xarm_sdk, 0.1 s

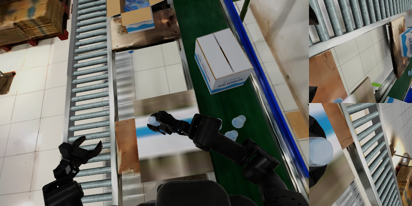R 422 135 170, 40 75 -53, 88 -47 0, 42. L 368 443 185, 76 -31 -56, -37 -93 1, 94. Camera 160 -2 1032, 38 12 -92, -9 -98 -16
right.set_servo_cartesian([421.8, 134.8, 170.2, -179.5, -57.8, 61.6])
right.set_gripper_position(375)
left.set_servo_cartesian([367.8, 442.9, 185.1, 178.7, -55.8, -20.7])
left.set_gripper_position(850)

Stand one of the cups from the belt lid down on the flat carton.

right.set_servo_cartesian([421.9, 136.3, 166.3, -179.8, -57.9, 61.8])
right.set_gripper_position(211)
